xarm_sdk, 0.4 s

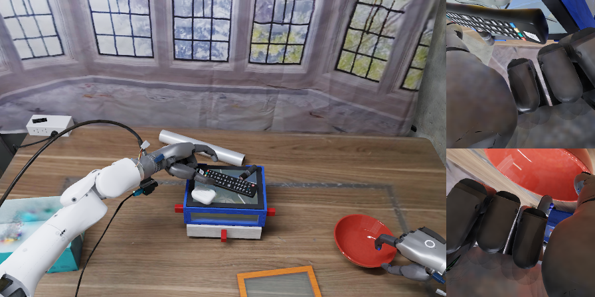R 456 -391 87, 40 29 -87, -85 -23 -46, 31, tips -49 -140 236, -45 -181 236, -17 -140 136, 2 -141 135, 18 -144 125. L 644 43 178, -7 -70 -71, 100 -6 -4, 68, tips -68 127 230, -69 208 229, -28 144 137, -6 148 132, 11 152 128. Camera -40 31 918, 72 -2 -69, 0 -100 3
right.set_servo_cartesian([456.0, -390.8, 86.8, -151.9, 9.1, -70.1])
right.set_gripper_position(282)
right.move_thumb(-48.6, -140.1, 236.4)
right.move_index(-45.1, -181.1, 235.6)
right.move_middle(-16.7, -140.1, 135.6)
right.move_ring(2.2, -140.6, 134.7)
right.move_little(18.1, -144.3, 124.7)
left.set_servo_cartesian([643.7, 43.4, 178.4, -177.2, 44.4, 88.4])
left.set_gripper_position(601)
left.move_thumb(-68.1, 126.7, 229.6)
left.move_index(-68.7, 208.1, 228.9)
left.move_middle(-27.6, 143.8, 136.7)
left.move_ring(-6.2, 147.7, 132.5)
left.move_little(11.3, 151.6, 127.7)

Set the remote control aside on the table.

right.set_servo_cartesian([457.9, -392.4, 88.6, -151.8, 9.0, -70.2])
right.set_gripper_position(309)
right.move_thumb(-48.5, -140.2, 236.4)
right.move_index(-45.1, -181.0, 235.5)
left.set_servo_cartesian([644.9, 20.2, 185.8, -180.6, 29.5, 78.3])
left.set_gripper_position(564)
left.move_thumb(-67.5, 128.2, 229.6)
left.move_index(-68.3, 207.1, 229.0)
